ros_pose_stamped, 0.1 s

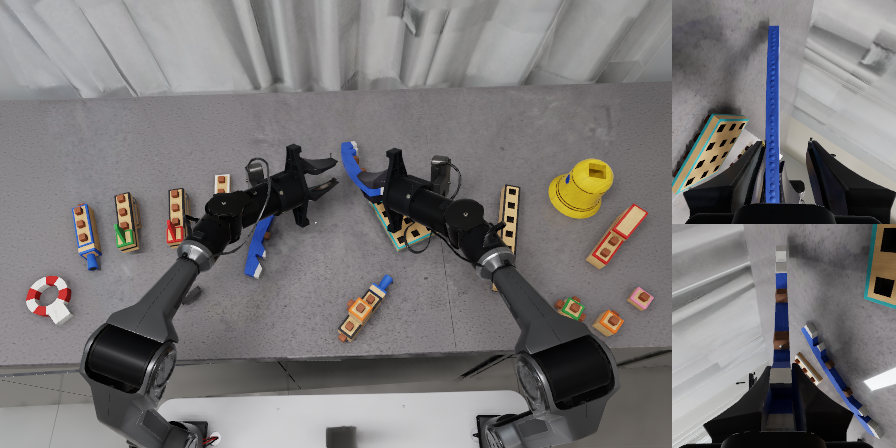R 438 -54 128, 61 66 -45, -57 -4 -82, 14. L 455 6 131, 58 -74 -35, 55 4 84, 33. Camera -6 -8 888, 42 1 -91, -2 -100 -2
right_pose: {position: {x: 0.4378, y: -0.0537, z: 0.1282}, orientation: {x: -0.715, y: 0.462, z: -0.091, w: 0.516}}
right_gripper: {position: 0.0138}
left_pose: {position: {x: 0.4548, y: 0.0057, z: 0.1313}, orientation: {x: 0.692, y: 0.441, z: 0.055, w: 0.569}}
left_gripper: {position: 0.0331}

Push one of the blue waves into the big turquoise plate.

right_pose: {position: {x: 0.4336, y: -0.0483, z: 0.1448}, orientation: {x: -0.711, y: 0.451, z: -0.088, w: 0.533}}
right_gripper: {position: 0.0000}
left_pose: {position: {x: 0.4548, y: 0.0057, z: 0.1313}, orientation: {x: 0.693, y: 0.440, z: 0.055, w: 0.569}}
left_gripper: {position: 0.0319}
